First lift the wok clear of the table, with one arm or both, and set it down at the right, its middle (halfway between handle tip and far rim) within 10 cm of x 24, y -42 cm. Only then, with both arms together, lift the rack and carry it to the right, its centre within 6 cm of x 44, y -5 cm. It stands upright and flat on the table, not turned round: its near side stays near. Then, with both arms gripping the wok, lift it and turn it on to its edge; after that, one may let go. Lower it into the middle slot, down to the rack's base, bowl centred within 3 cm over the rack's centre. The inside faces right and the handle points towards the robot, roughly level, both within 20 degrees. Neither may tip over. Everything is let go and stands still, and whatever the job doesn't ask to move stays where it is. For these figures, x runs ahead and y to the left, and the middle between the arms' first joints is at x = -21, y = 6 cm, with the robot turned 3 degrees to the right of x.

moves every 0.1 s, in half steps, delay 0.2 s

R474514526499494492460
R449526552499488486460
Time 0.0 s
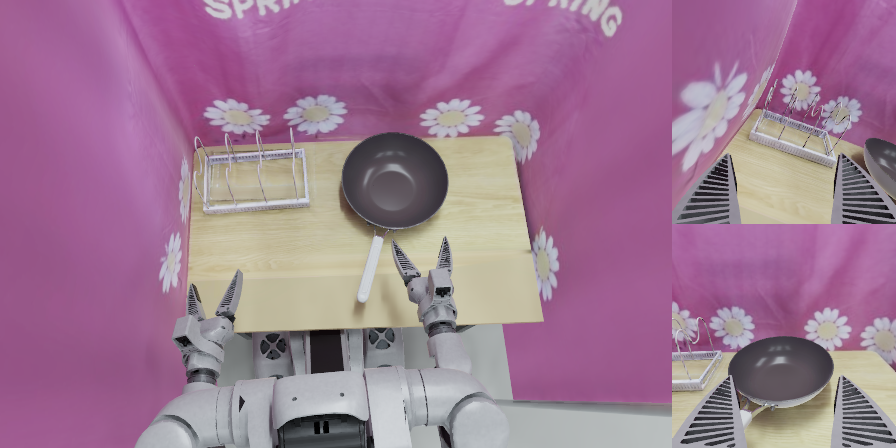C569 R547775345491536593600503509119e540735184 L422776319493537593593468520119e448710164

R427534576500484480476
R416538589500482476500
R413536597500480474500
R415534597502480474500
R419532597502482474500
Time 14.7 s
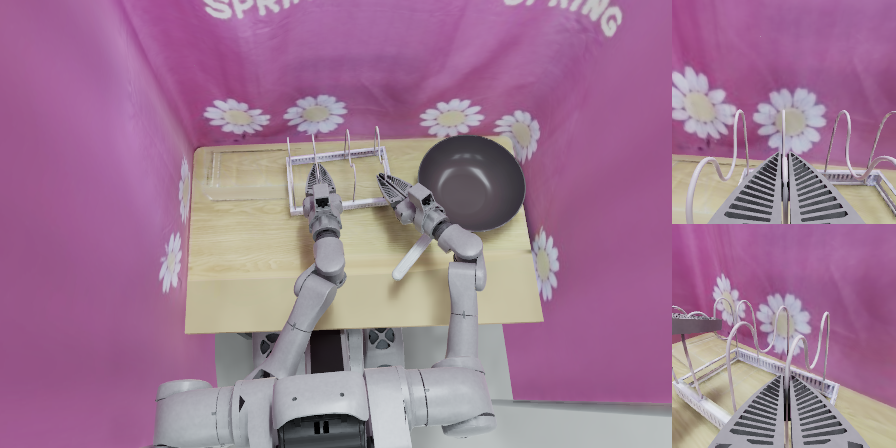C569 R524796399441533574578498563004e553775252 L482789401486532594599499515005e443774254

R502498500502500500525 L502502498500500502523
R502500498500500502518 L502504498500500502518
L504508498
R500504498 L500506498
L500506498
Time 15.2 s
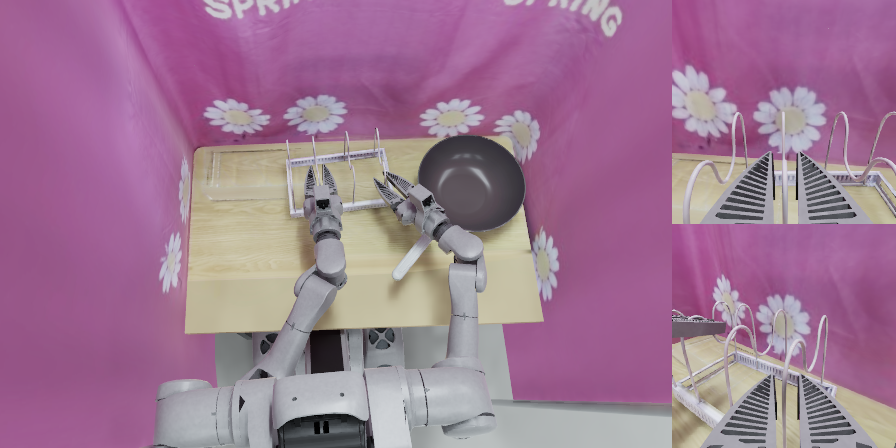C569 R525796399442532574578498562027e553775251 L482790401486531594599499515027e442774254

L500504498
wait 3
R509494487 L505488462
R520488474 L510476427
R512494479e506498482 L503486446e491504465
R516492473 L506486432496500496500
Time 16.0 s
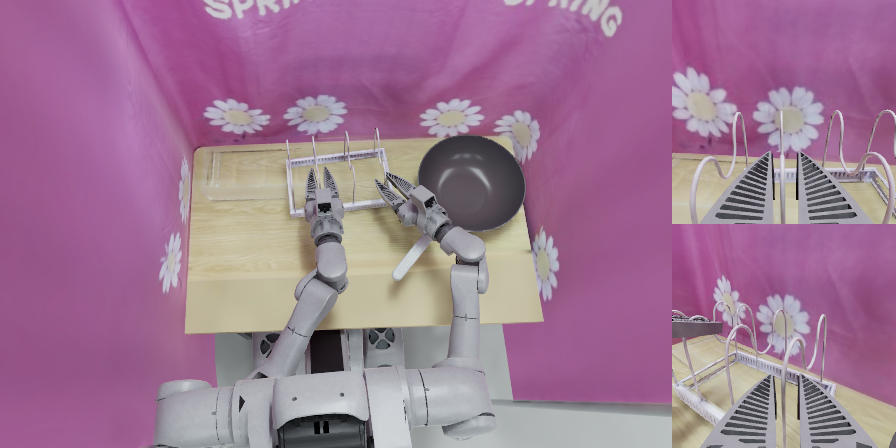C569 R527795396441532574578498562027e553775249 L484787394487531594599500514027e441774251

R514492479e506498480 L507488448e489502467
R521490472500502498500 L510486427497502494500
R514492479500502498513e504498478 L507488446498502496540e487502467
R520496484499508494513 L523506446490506477540
R513498491498506496507e497498484 L519510466492506479530e488500473
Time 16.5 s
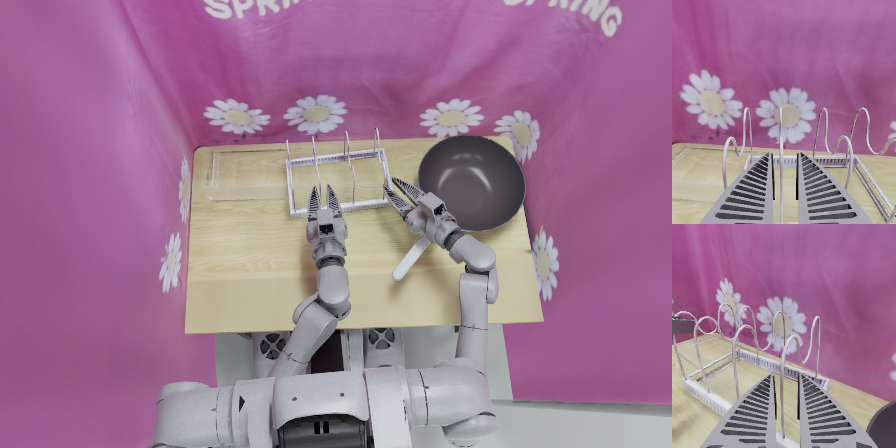C569 R531793392442532575579497562030e555775245 L486783381488533594599498513036e440775241

R523498492499510494500 L526510454489508471512
R518500496499508494500e497498486 L519506468492506479506e486498475
R524500500499512490500 L527512464489510469500
R536500505499520484500 L544522454482516454500
R518500502499514490500e485498485 L527514464487510469500e498494460
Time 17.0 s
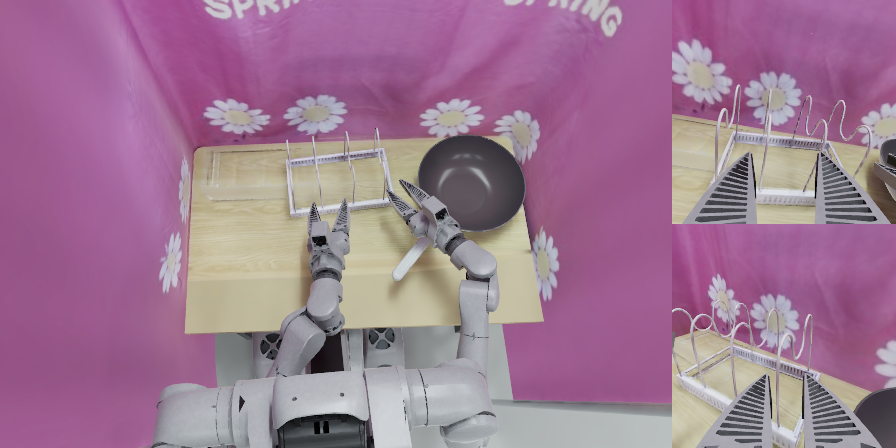C569 R537792390451536579583493555038e554774240 L493785371505542591597475506074e437774231

R516500501499514490500 L531514463487510469500
R530500507497522484500 L544520454482514452500
R531500509498524482500 L551524444479516446500
R533500511500524482500 L553524442477518446500
R533502517500526482536 L555522443479518446500
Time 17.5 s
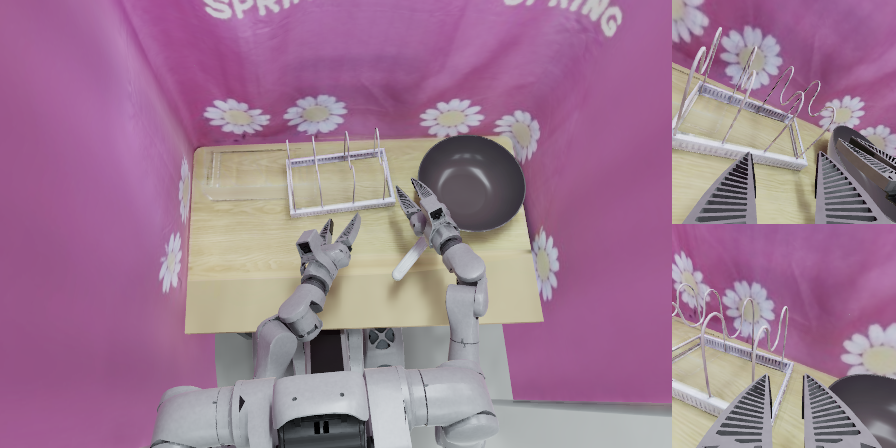C569 R544792392470543585590482540038e550774237 L504790359535547581580440501074e436772220

R530506519498526482536 L555524443479518446500
R527506531500524482520 L553528442477518446500
R527508538500526482500 L555526445477518446500e478500498
R518518544499524484500 L555524447479518446500e465504509
R514520549499520486500 L547528450478518450500
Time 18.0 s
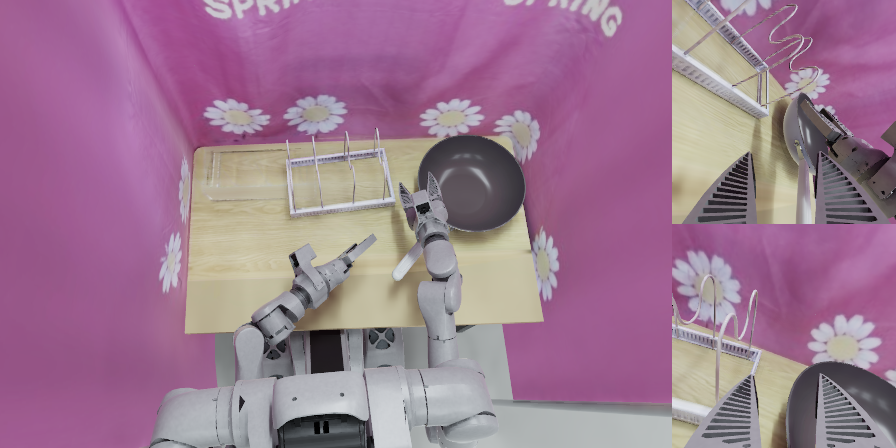C569 R551795397497547588592467520074e544774240 L518795345569535563541409505074e436770213

R510516541499516490500 L538522459483514460500
R505510533501512492500 L529514472489510469500
R502502518503506494500 L511506487493504483500e477504514
R499496508 Le481502508
R500492504 L498498504
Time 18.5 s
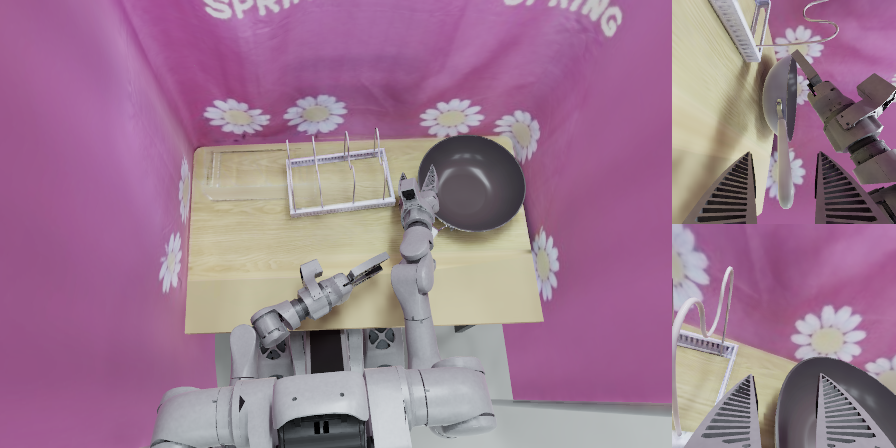C569 R554800405512547587591460510074e538775248 L526800336584518552513402514074e431771216

R500494504 L497496506
R500494504 L497494506
R498494502 L497494506
R498496502 L498498504
hold
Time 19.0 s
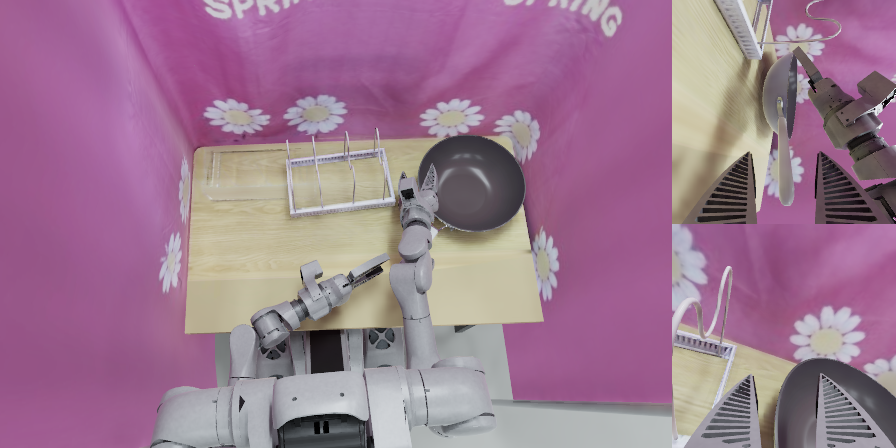C569 R554799406513547588591459509074e537775249 L527800335584518551512402515074e429771217

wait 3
R510528501492504501500 L526502504
R518556502484506501500 L552504507
R522568502482508498481 L564508506
R522566502484508499481 L562508507
R520556500490504499492 L557508509500500500486
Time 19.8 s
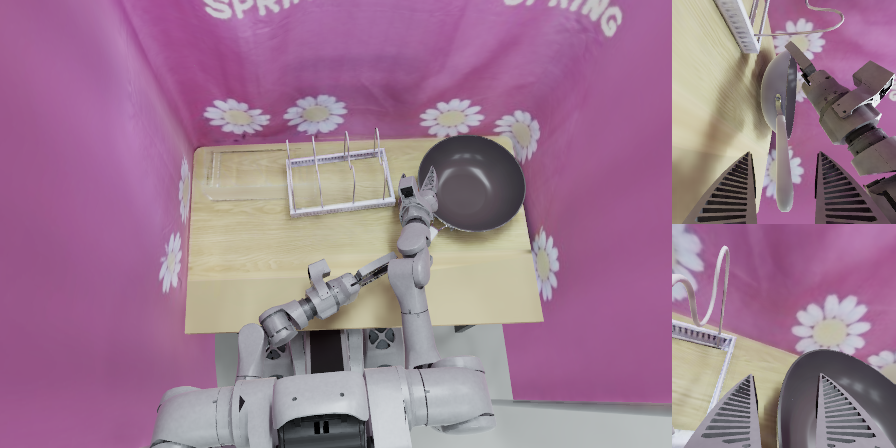C569 R555806407515552584591459509069e537775252 L533800336584518551512402515074e432771218

R520546500 L555508509500500500486
R510526499500500502460 L532506505500500500460
R502514496498500502460 L510502503500500500460e489502507
R500506496498500502465 L502502502500500502460e486502505
R502506496498502502490 L500502500500500500471
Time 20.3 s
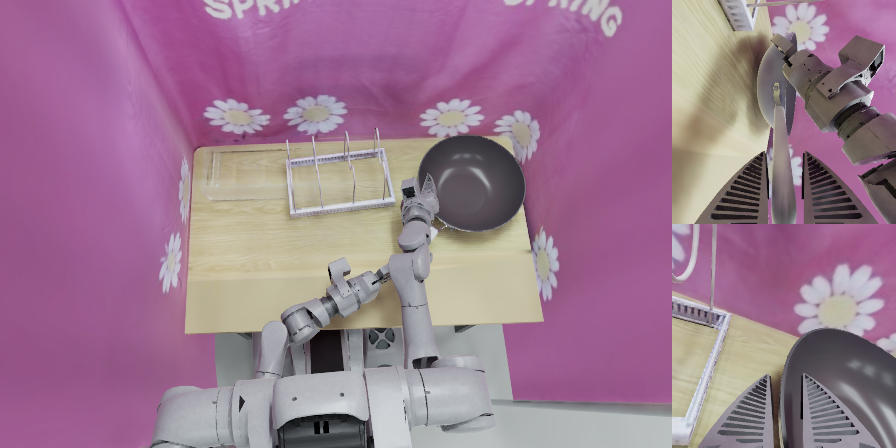C569 R559816407517556581591459509010e536774255 L545802338584517552511402515030e437772221

R500506496500500500493 L500502500500500500471
R500506496500500500493 L500502500500500500471
R498478500502500504493 L498478500502500504490
R494450501503500506493 L496454502503500506490
R494436503503500506493 L494440503506498505490
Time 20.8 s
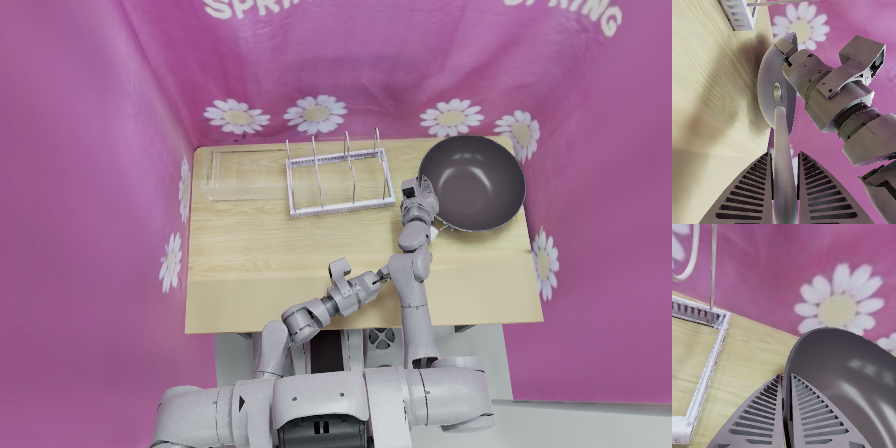C569 R559815407517556581591460509008e536774255 L545801337584519551513402514030e436772222

R495428508506500505493 L493438505506498503490
R497452506 L495462506
R502476504e490498501 L500484504e492500501
R502490502e488498499 L500494504e490500501
R500490504 L495496506
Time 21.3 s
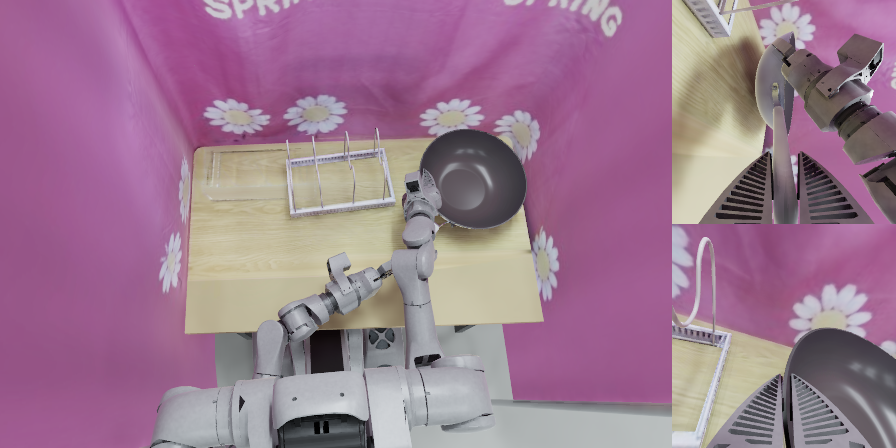C569 R558805407515556582593463509008e537775257 L545792337584520551516402512030e437772220

R501488506 L497494506
R504488504 L497494506
R504490504 L497494506
R504488504 L497494506
R504488504 L497494506
R504488504 L497494506
R504488504 L497494506
R504488504 L497494506
R504488504 L497494506
R503450506515500511493 L502478504511498511490
R503412508526502524493 L506460501524498524490
R504388504533502533493 L506452499531498533490
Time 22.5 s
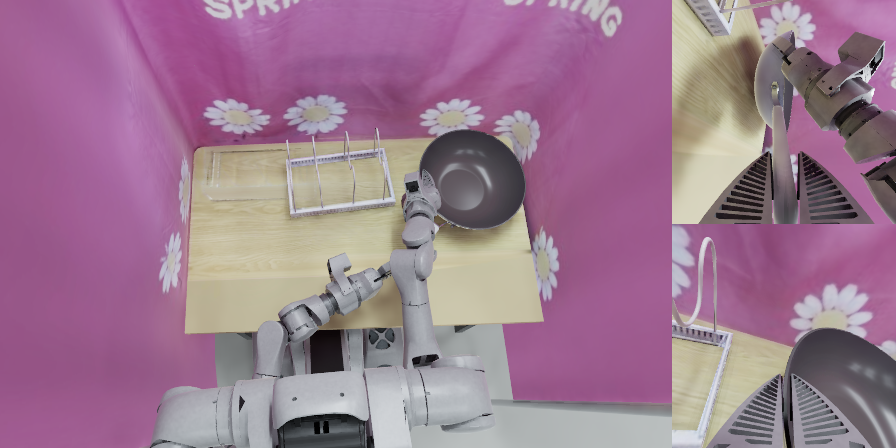C569 R557804407513555582593465508008e535774256 L545791337583521551518402510030e436772220

R504382500537500537493 L506452497535498537490
R510386495539500540493 L508458497535498537490
R513394493539500540493 L508466497535498537490
R519404490539502540493e487494469 L506474499535500539490
R521406486539502540493e499496468 L506478501537500539490
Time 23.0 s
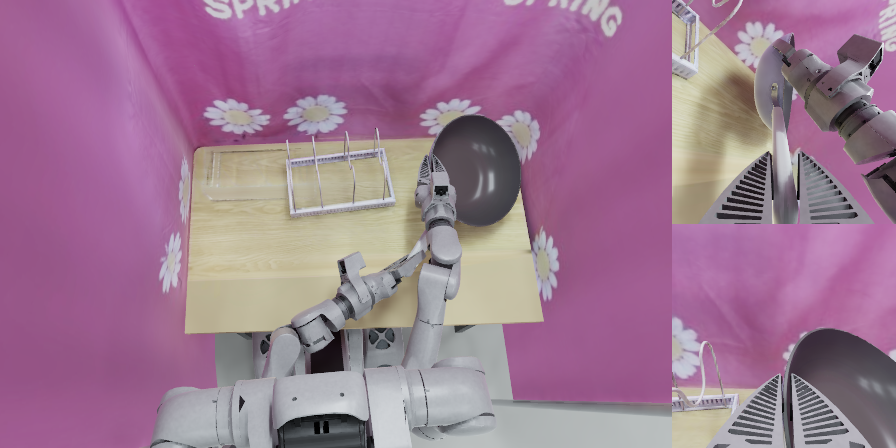C569 R560777406499529596600500501008e527772249 L548782335573532560552417481030e435772220

R528418482539500538493 L506486501537502539490
R528428482539500538493 L504494502535500539490
R517456489522502522493e506500482 L502494502520500522490e492504523
R519460488522502522493e516504479 L499496506520502522490
R526450482533500533493 L499504506531500535490
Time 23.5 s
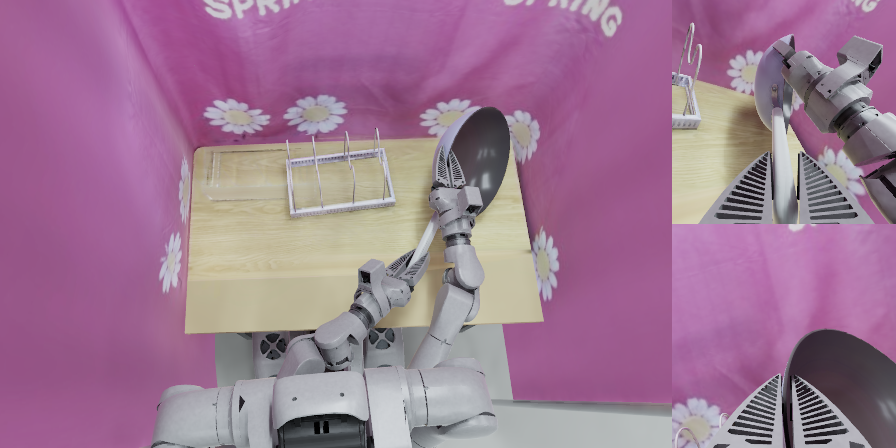C569 R566762403495502600595530505008e524771245 L549780335562536569574444463030e432774227

R519462486524500522493e507500489 L500502504522500522490e494504528
R517468487522502522493e511502491 L495504510520500522490
R524458482531500533493 L493506513529500535490
R526462482535500535493 L488510517533500539490
R523466484533502533493e501502512 L484508521529502535490
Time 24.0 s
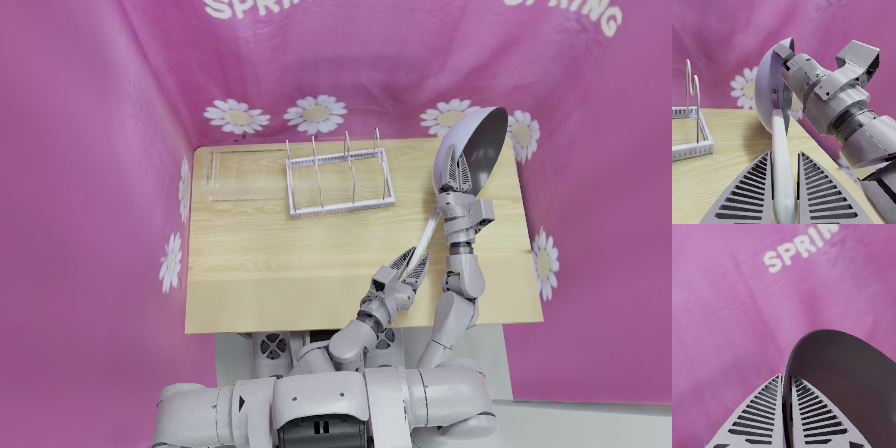C569 R572754399498478597583553514008e526771242 L549782336553535578585476453030e430775234

R513464491522502520493e519506494 L487492515518500522490
R505462494510500505493 L493480509509500509490
R503460494 L496472504
R499454494 L496468502
R496454496e540506473 L496468502
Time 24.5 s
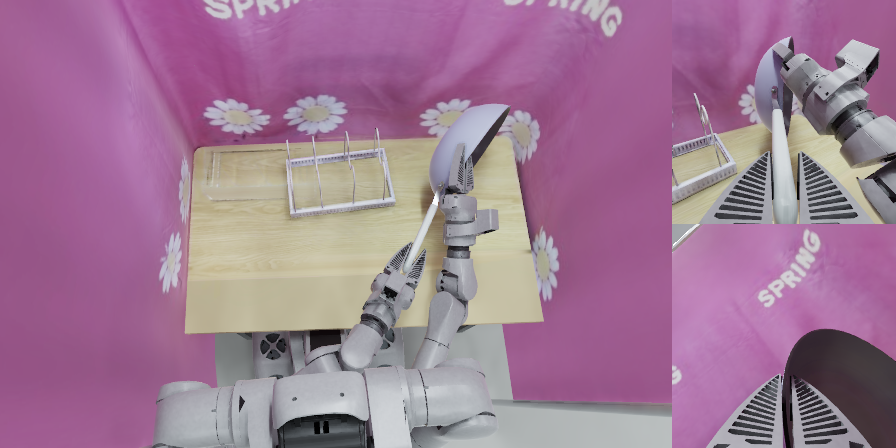C569 R575750397503465593574564521008e527772243 L547781339548532582587497451030e430775242

R496454496e551508470 L496468502
R501454492504500496493 L498468500500500500540
R499452494 L498466500500498500540
R490426497504496498493 L492496497500498500536
R480400496504492500493e545506492 L491528493500498498510
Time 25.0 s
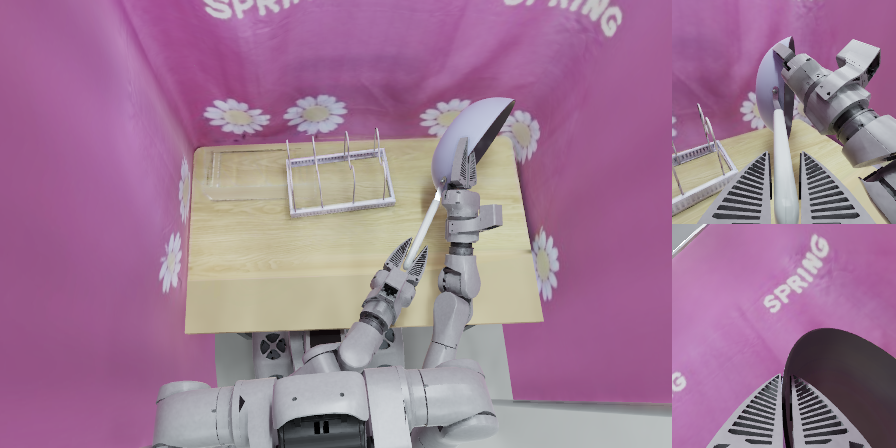C569 R575742397504465593574564521007e535773239 L545773339547532582587497451060e431775242

R472366496506486499493e558508501 L474536504498492496500
R462352495506482497493 L459530514494488495500
R437356490506478499494 L450522522493484491500
R411368488506472501494 L448518524493482487500
R381410484506468501494 L423524533489474483500
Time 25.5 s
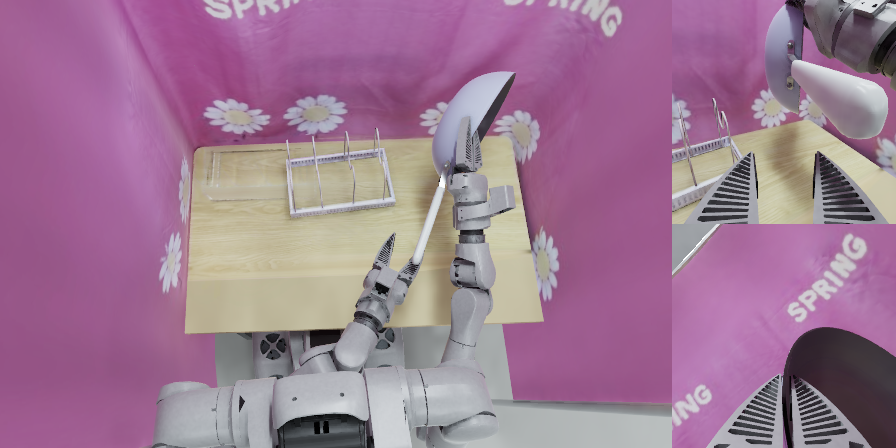C569 R567715398492465593570565530007e544774241 L538777343541531586591492459069e429775237

R369442478506466501494 L400530541486466479500
R361470478504464504493 L388534538484462475500
R361474480506466505494 L386536536484462473500
R359474480505466507493 L385540530484462473500
R363474482505466507494 L383542526484460473500
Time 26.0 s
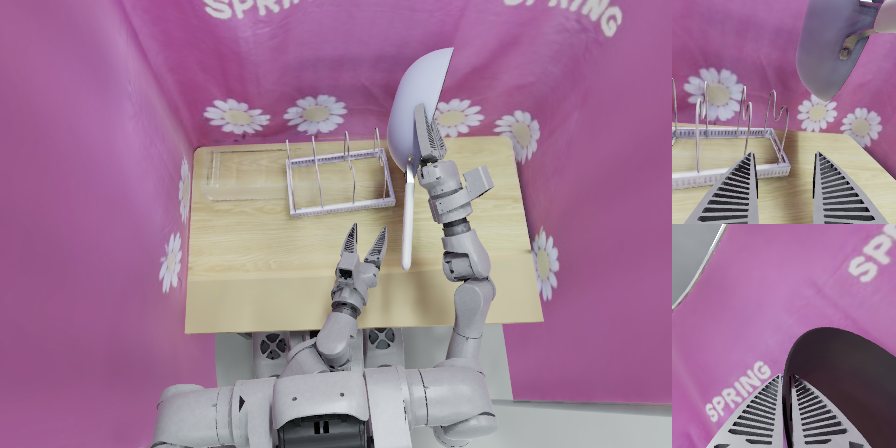C569 R533705395466464587557566550007e548775246 L511783355520533592595472489069e428773227

R423478489506480505494e488502523 L435528510489476485500e515494471
R422478491506480505493 L435532504489476485500e521492470
R446480493504486504493e492500521 L454526502493484487500e503496484
R417480489504480502493 L433534504491476483500
R445478491506486505494e494500522 L451526504493484487500e503498492
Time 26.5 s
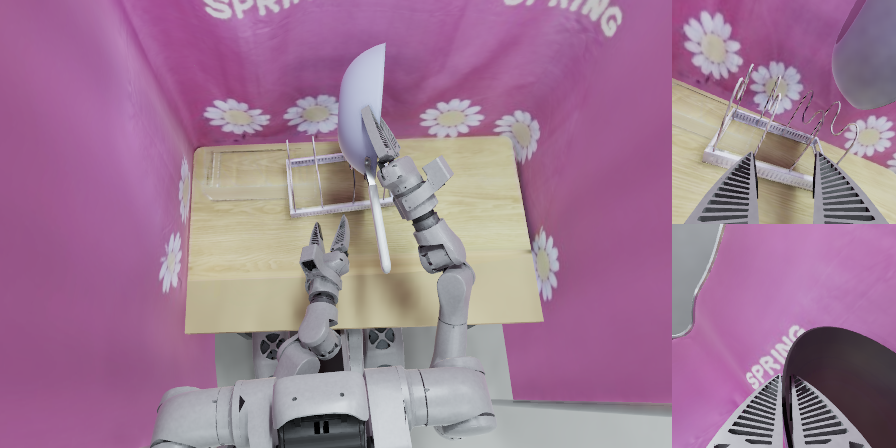C569 R508705393450462578543567560007e545775251 L490789360503539592589457515069e431772218

R443478491506484505493 L454524500493484489500
R470480495504492502493e494500518 L472516498495490493500e504498496
R455480492504488504493 L464522499493486489500
R468480493504492504493 L474518500495490492500
R485480493504496502493 L492510497498496496500
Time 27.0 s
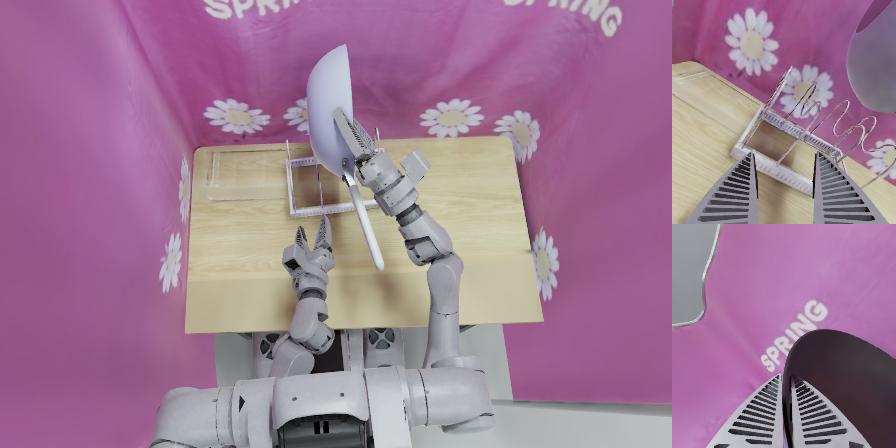C569 R496704393442462572536567565007e544775255 L479794362495544590582451529069e432771217

R502480496 L502506496
R502482496 L504506496
R502484496 L504506496e508498495
R502484496 L504504496
R502486496 L500504496
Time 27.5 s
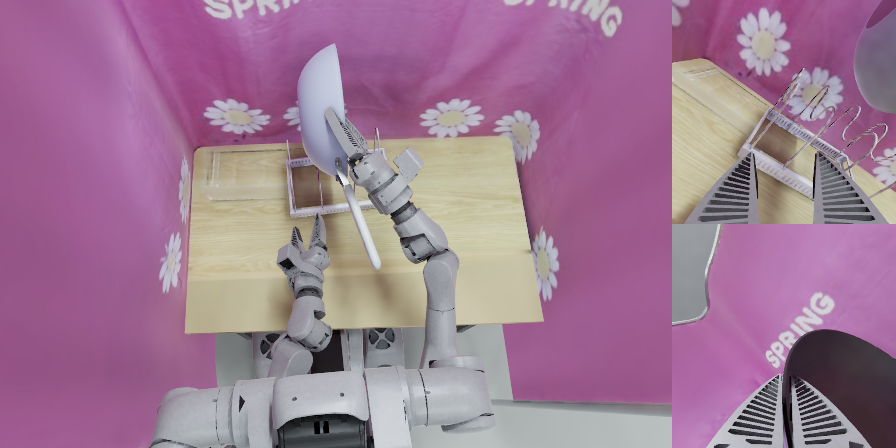C569 R493704393441461570534567566007e543775257 L476795362494545589580448532069e433771216

R502488496
R502490496
R502494498
R502496500
hold
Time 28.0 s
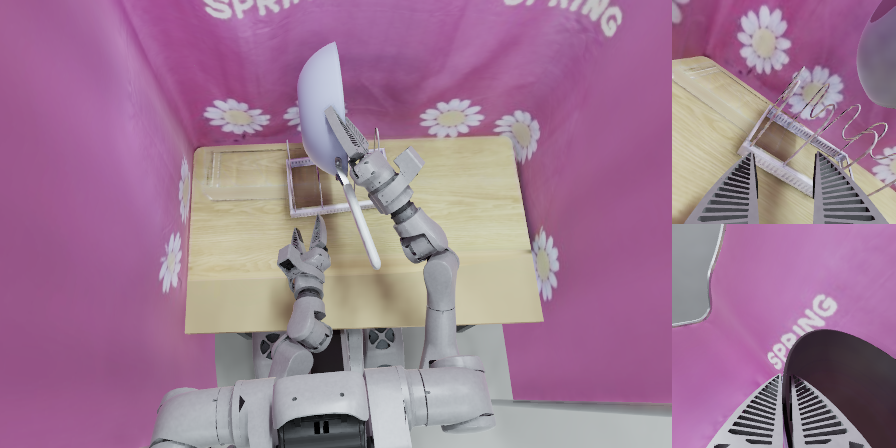C569 R493702392441460570534567567007e543775257 L476795362493545589580449532069e433770215

hold
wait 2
R500534500
R502570500500498498493
R508600503
R514604503
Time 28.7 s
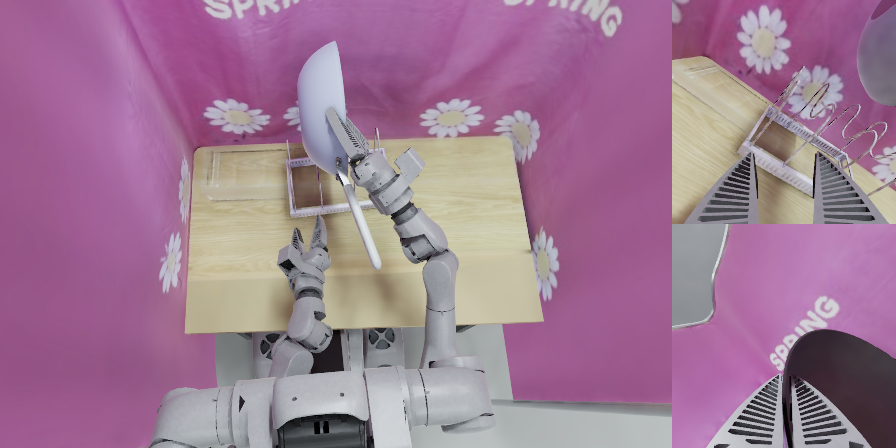C569 R493704392441458569533566568007e544775255 L477795362494545589580449532069e433770215

R522596504
R526592504498500502493
R524586504
R522582506498500502493
R514578503
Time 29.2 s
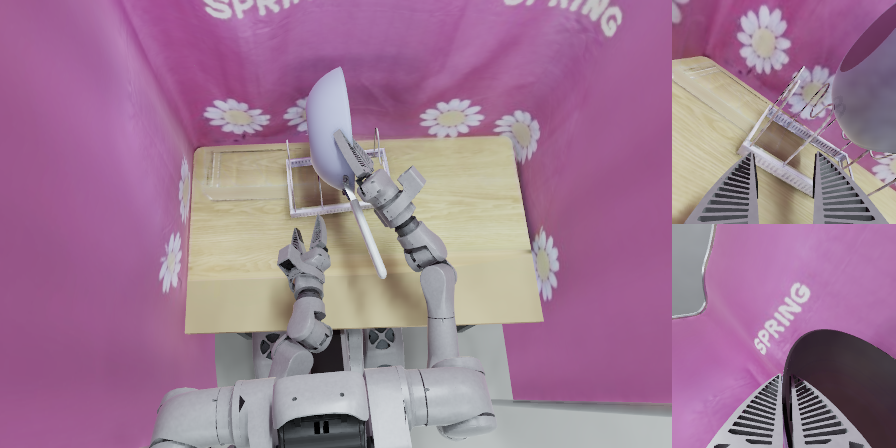C569 R498728392440458569532566568007e546775248 L476795362494545589580449532069e433770215

R508578503
R500576502
R494576499
R494566499498500498493
R494554499
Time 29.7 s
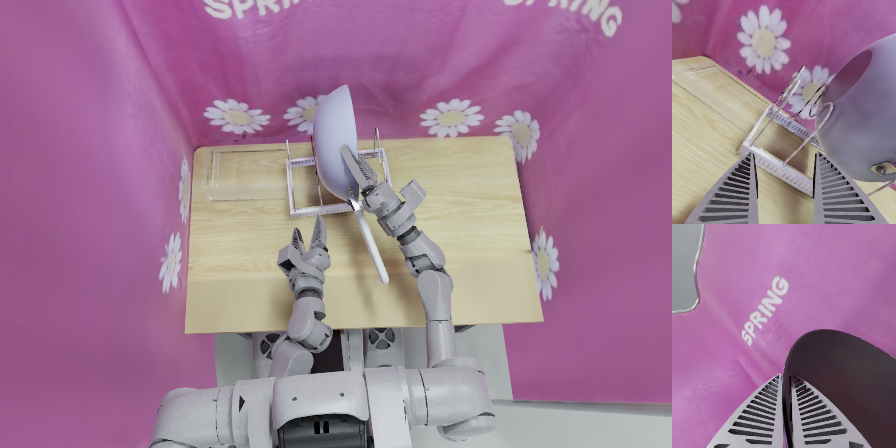C569 R501744393441458569531567568007e546775247 L476795362494545589580449532069e433770215

R494540499
R494534499
R496518500
R496508500
R496504500
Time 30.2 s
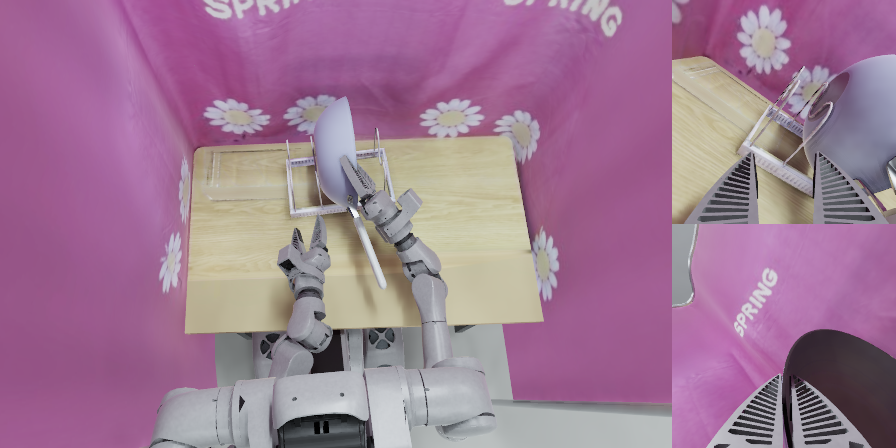C569 R501755393441459569532567567007e545775248 L476795362494545589580449532069e433770215

R496504500
R496504500
R496504500
R496502500
hold
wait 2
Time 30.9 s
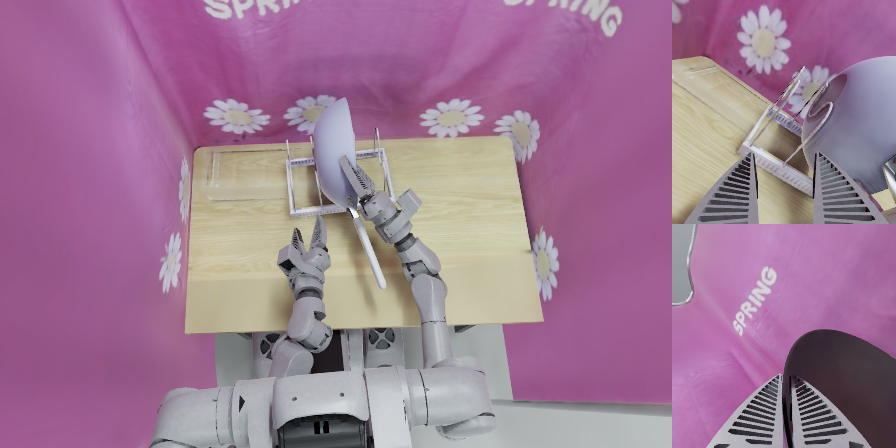C569 R500756393441459569532567567007e544775248 L476795362494545589580449532069e433770215

R500500500500500498540
R500500498500500498540
R500504500500500500532
R500512502496500500510
R540502498
R579492493
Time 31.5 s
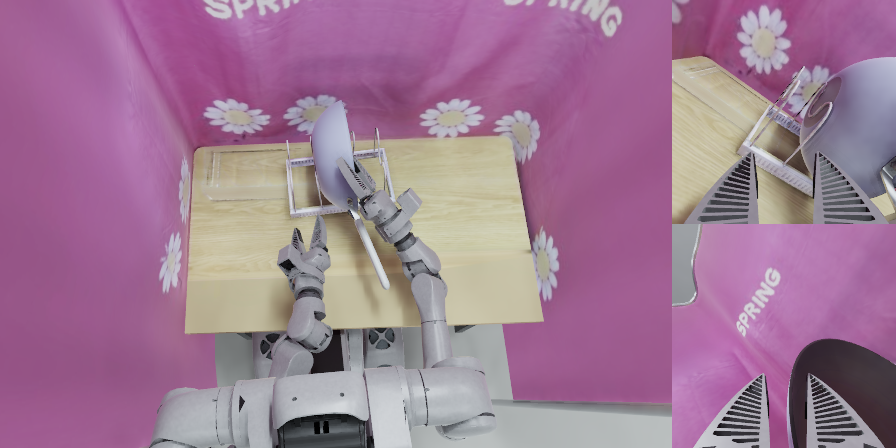C569 R500754393441458568532566568049e546775248 L476795362494545589580449532069e433770215

R600488477498500498531
R602488459498498498531
R587492445498498498516
R570496440
R534504461
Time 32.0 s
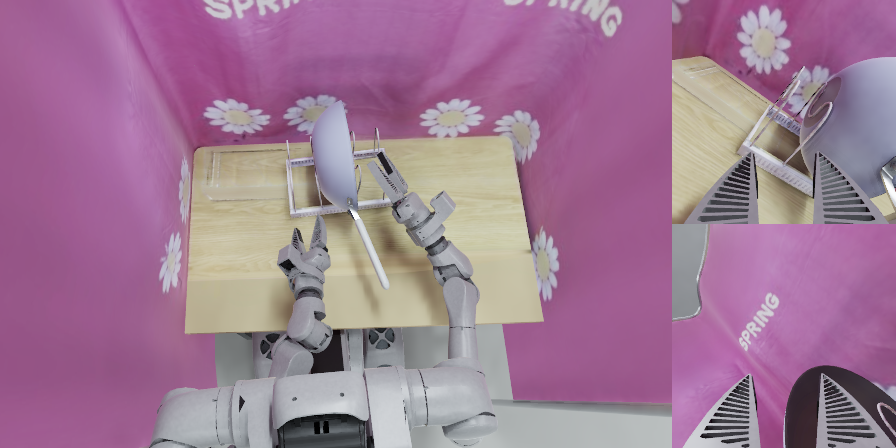C569 R524749386441458569532566568078e555774244 L476795362494545589580449532069e433770215

R507510485
R498508496
R498506498
R500504498
R500504498
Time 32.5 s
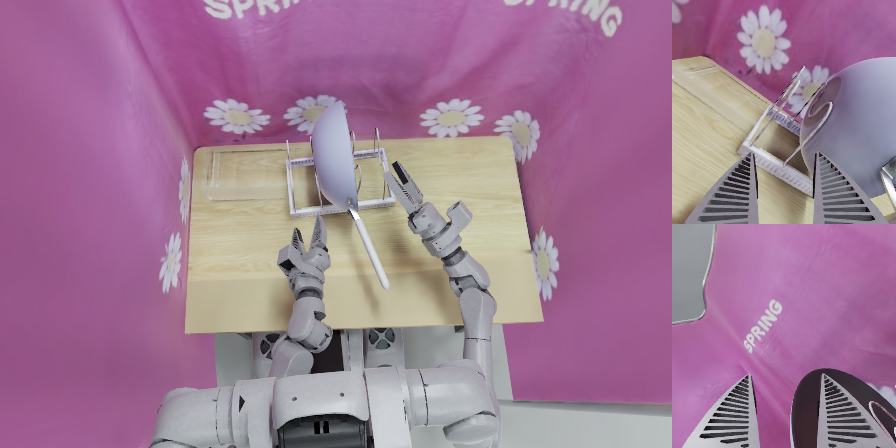C569 R528749381440458569532566568078e559773239 L476795362494545589580449532069e433770215

R500504498
hold
hold
hold
hold
hold
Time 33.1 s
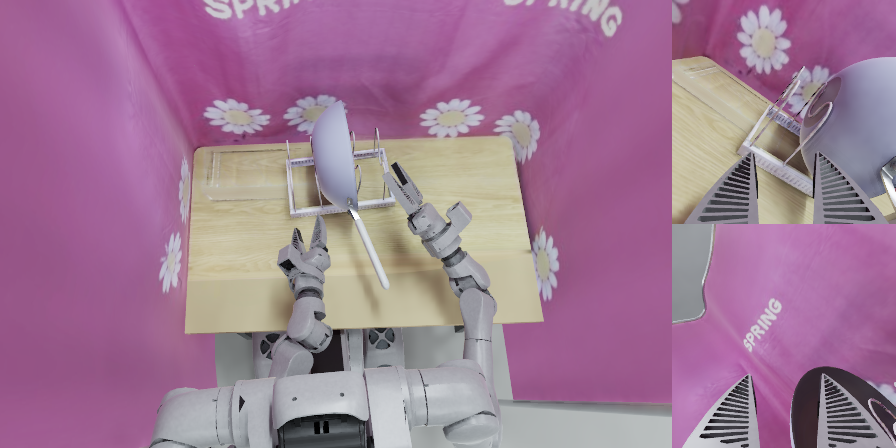C569 R528749381440459569532567567078e559773239 L476795362494545589580449532069e433770215

hold
hold
hold
hold
hold
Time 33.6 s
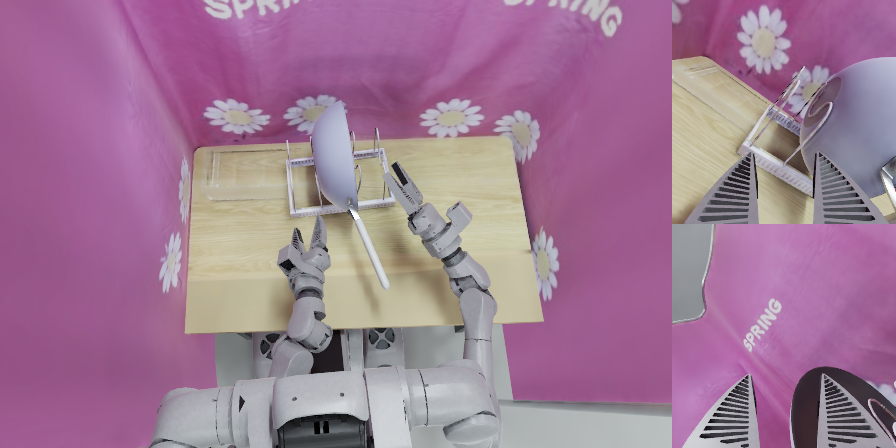C569 R528749381440459569532566567078e560773239 L476795362494545589580449532069e433770215

hold
hold
hold
hold
hold
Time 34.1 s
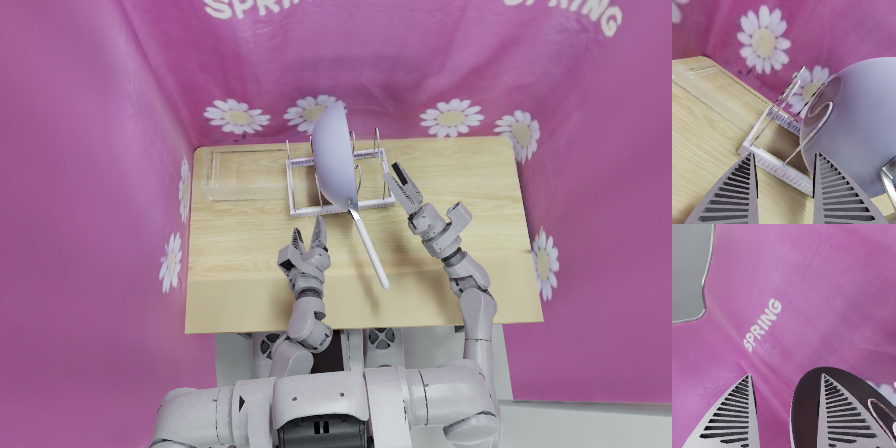C569 R528749381440459569532566567078e560773239 L476795362494545589580449532069e433770215

done
